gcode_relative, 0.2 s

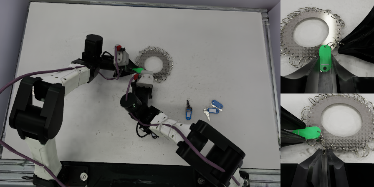R 392 6 18, 94 -9 -31, -10 -100 0, 7. L 429 45 39, 1 -97 -25, -100 -1 0, 21. Camera 158 17 767, 22 0 -97, 4 -100 1

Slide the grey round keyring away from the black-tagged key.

T1 G91 G1 X0.3 Y1.0 Z-0.9 A-0.1 B-2.0 C-0.5 S0.0
T2 G91 G1 X0.0 Y-0.1 Z-1.1 A0.0 B0.0 C0.0 S0.0
